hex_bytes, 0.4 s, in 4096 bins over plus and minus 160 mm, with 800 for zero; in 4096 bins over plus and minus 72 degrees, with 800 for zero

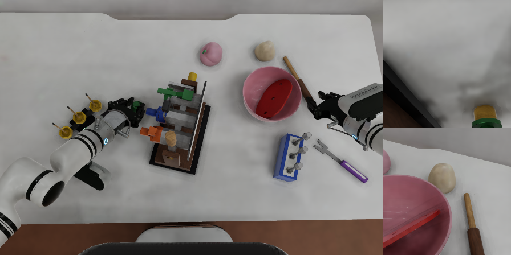R 348 734 286, -24 71 66, 91 -9 41, 29. L -125 740 265, 38 64 67, -87 1 49, 27. Camera 782, 3 96 27, 100 -3 0

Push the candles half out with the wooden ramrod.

84880194A8008008007B77587FC5D682783375884E
